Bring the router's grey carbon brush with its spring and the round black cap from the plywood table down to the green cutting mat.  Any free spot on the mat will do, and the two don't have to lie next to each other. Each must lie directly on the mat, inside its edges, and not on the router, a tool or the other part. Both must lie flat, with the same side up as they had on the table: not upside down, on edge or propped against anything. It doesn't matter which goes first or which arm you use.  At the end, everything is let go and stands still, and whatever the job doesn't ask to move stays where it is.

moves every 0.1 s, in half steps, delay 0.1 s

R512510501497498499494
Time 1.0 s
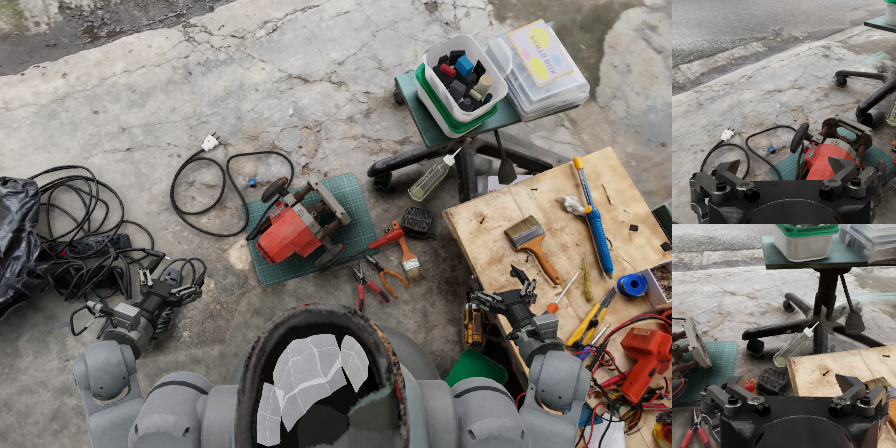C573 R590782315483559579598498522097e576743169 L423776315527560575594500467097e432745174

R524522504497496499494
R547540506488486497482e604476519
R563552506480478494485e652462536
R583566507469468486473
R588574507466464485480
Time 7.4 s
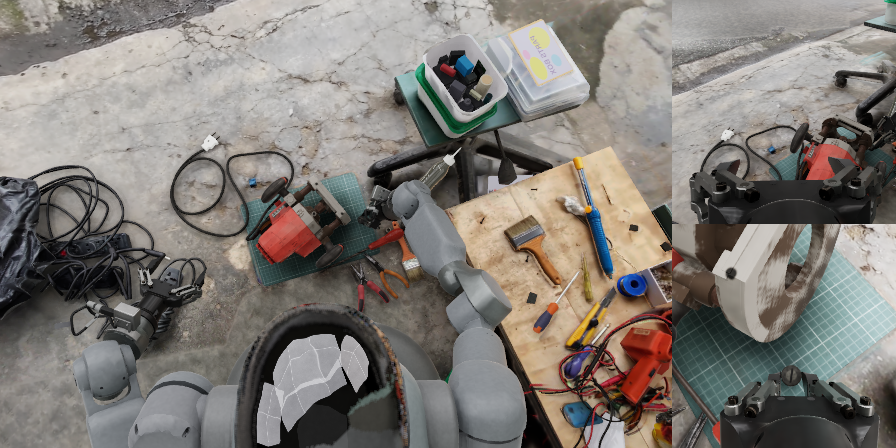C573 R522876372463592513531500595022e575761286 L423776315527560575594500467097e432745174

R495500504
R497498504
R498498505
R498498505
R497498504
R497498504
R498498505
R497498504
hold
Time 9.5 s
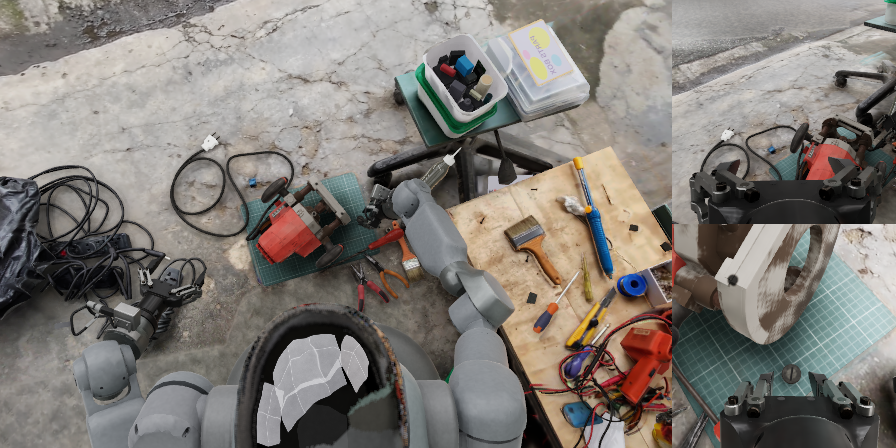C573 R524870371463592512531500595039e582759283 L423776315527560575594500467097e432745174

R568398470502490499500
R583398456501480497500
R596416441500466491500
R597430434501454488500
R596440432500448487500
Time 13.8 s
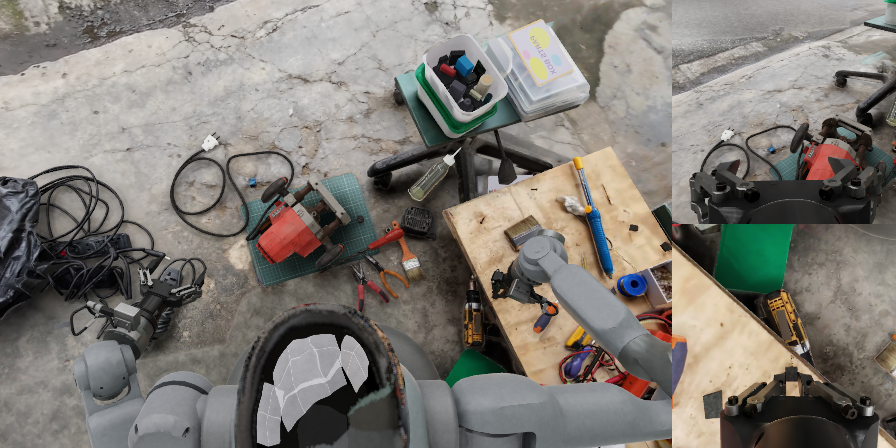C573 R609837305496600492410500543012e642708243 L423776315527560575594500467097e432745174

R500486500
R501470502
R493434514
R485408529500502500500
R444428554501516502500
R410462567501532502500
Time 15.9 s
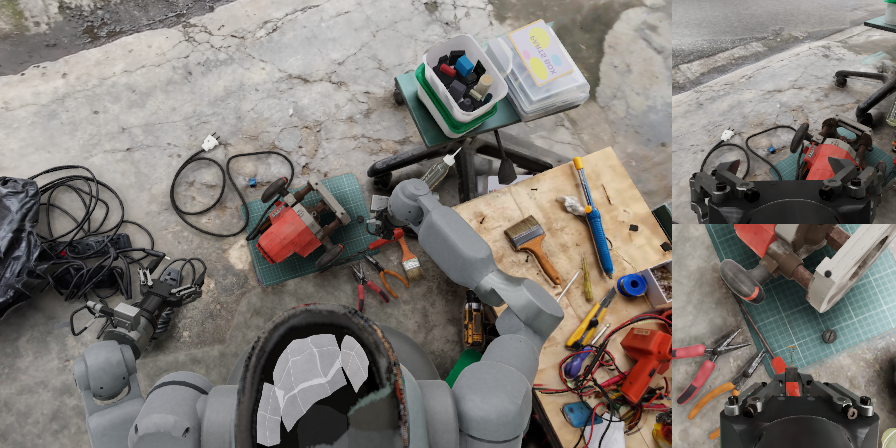C573 R529857357482598505515498599012e594756280 L423776315527560575594500467097e432745174

R443600514497506504490e399538511
R469582508498502501504e423526506
R480562501
R488536503
R495524503500500500490
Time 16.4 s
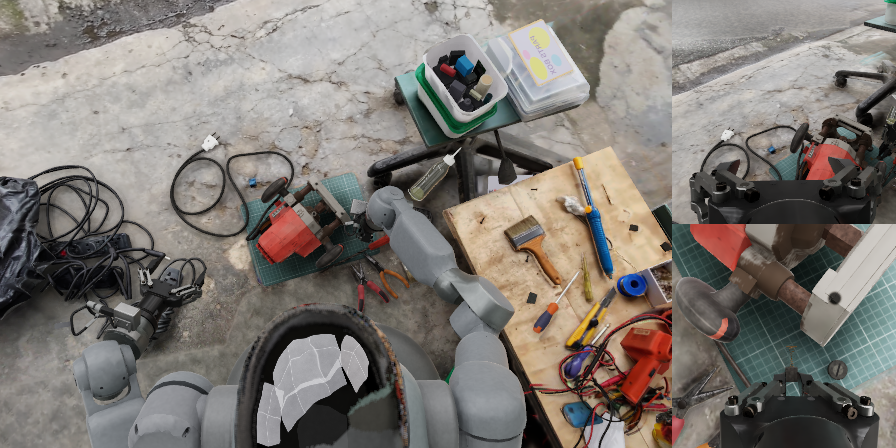C573 R520876358481598504518500598012e577762282 L423776315527560575594500467097e432745174

R496508506
R498500505501500502504
R499496507
R501496506
R501496506500500500490
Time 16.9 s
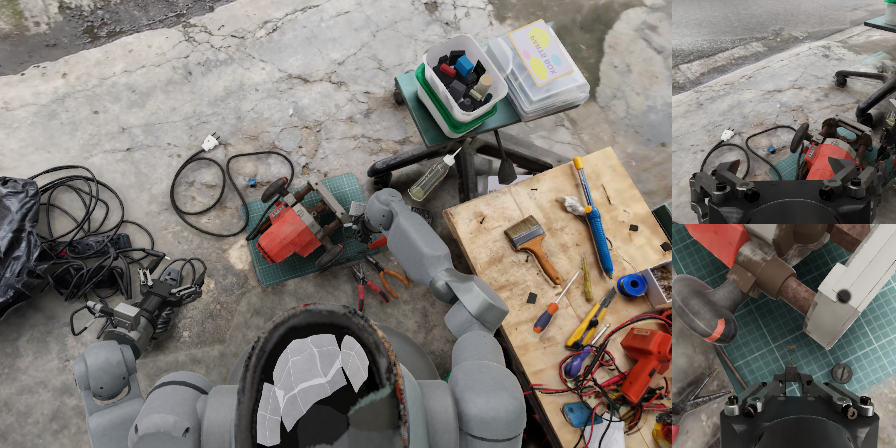C573 R520877358481598504518499598012e575763283 L423776315527560575594500467097e432745174

R500496504
R500496504500500500504
hold
R498498501500500500490
R498498501500500500518
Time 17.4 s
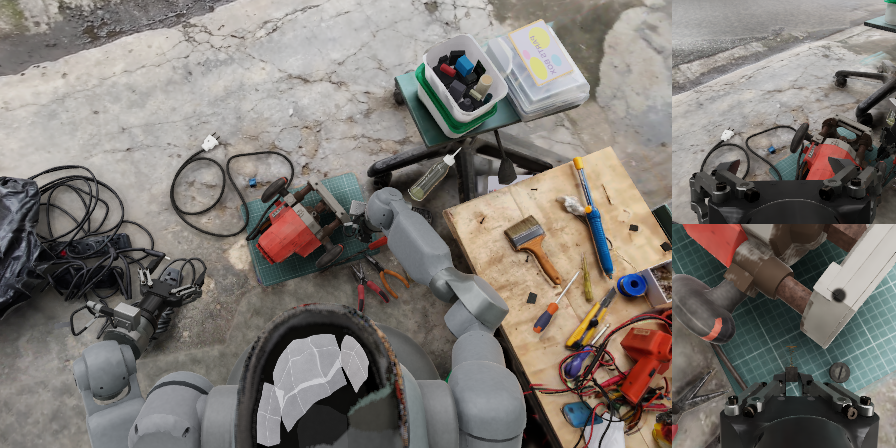C573 R520877359481598504518499598012e575762283 L423776315527560575594500467097e432745174

R498500501500500500518
R498500501500500500515
R500500500500500500505
hold
hold
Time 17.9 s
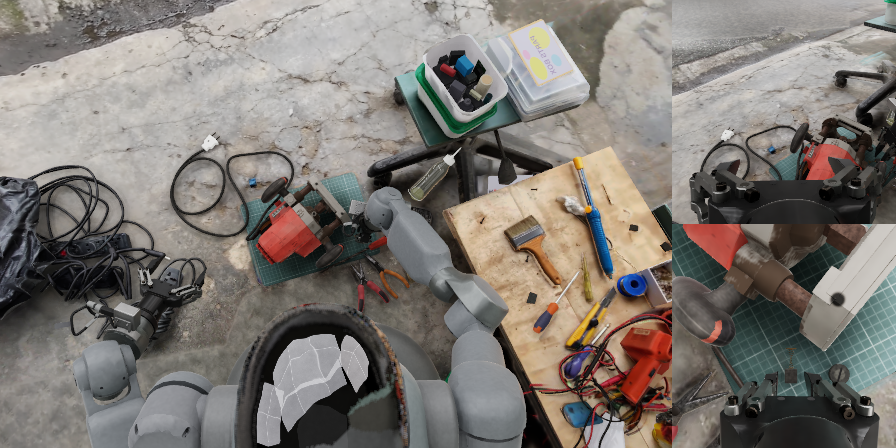C573 R520877359481598504518499598029e576762283 L423776315527560575594500467097e432745174

hold
R504484500
R508468498
R514438498500500500525
R521418497500500500525
R521414499503498501540
R521416501503498501536
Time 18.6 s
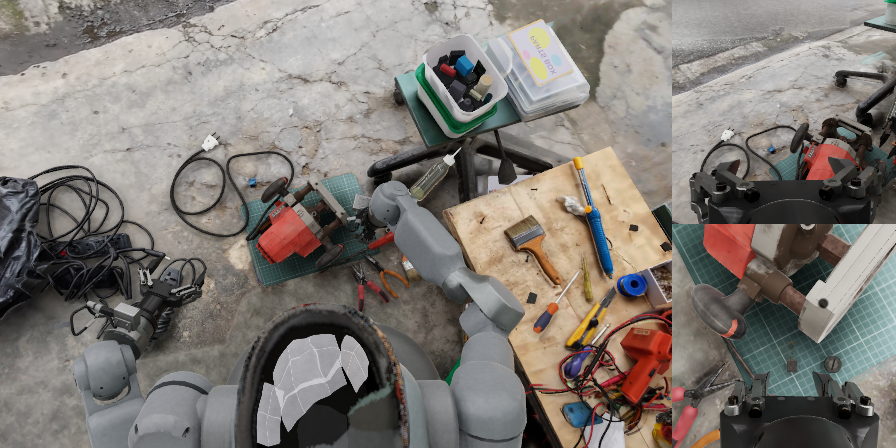C573 R523862358480598503518500598058e583761282 L423776315527560575594500467097e432745174

R516438501502500499539e527496487
R511456504502500499524e512502488
R501480497501500502512
R502494499
R504502498
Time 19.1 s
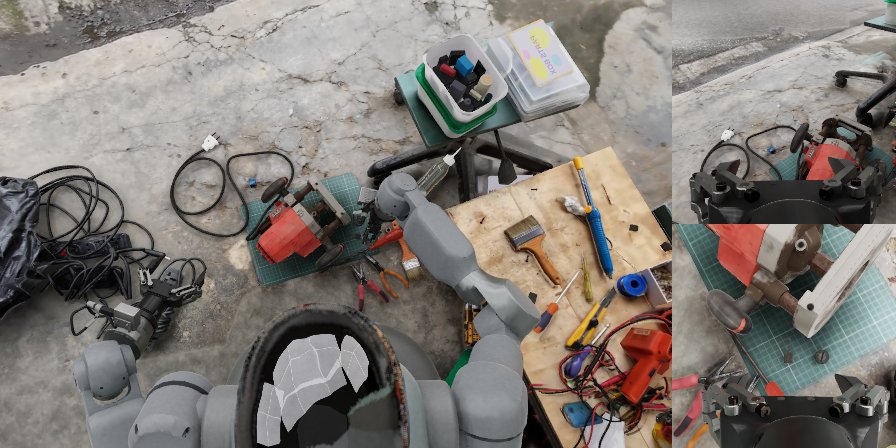C573 R525852358480598504518499598096e589759280 L423776315527560575594500467097e432745174

hold
hold
hold
hold
hold
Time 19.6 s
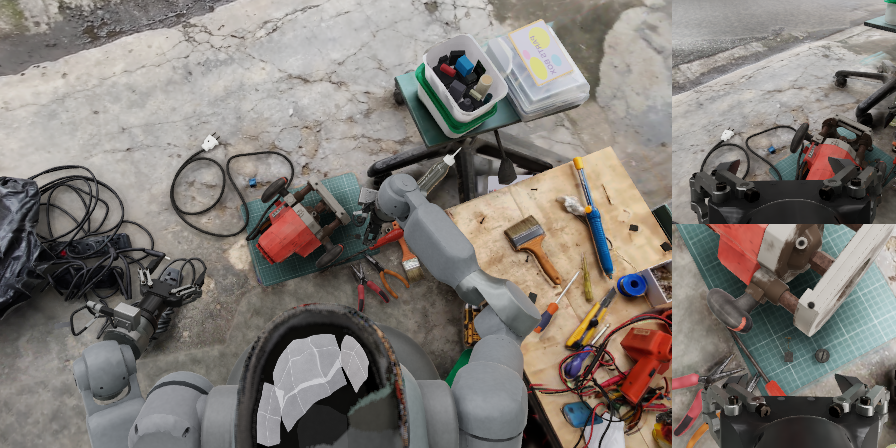C573 R525852358480598504518499598096e589759280 L423776315527560575594500467097e432745174

hold
hold
hold
hold
hold
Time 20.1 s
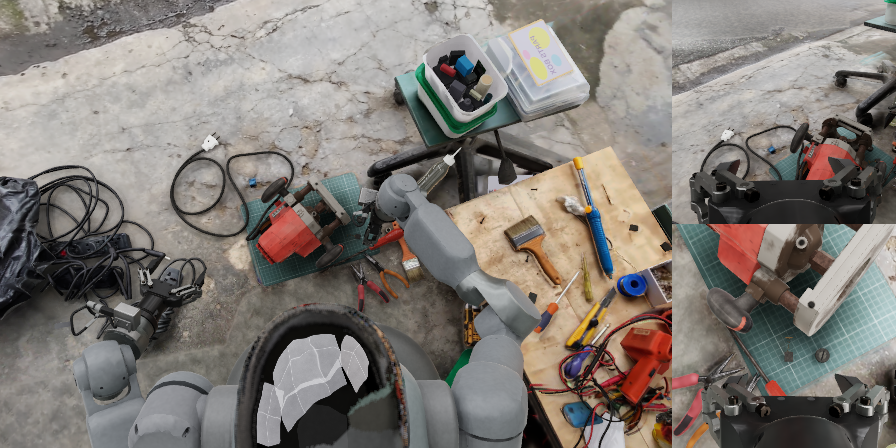C573 R525852358480598504518499598096e589759280 L423776315527560575594500467097e432745174

hold
hold
hold
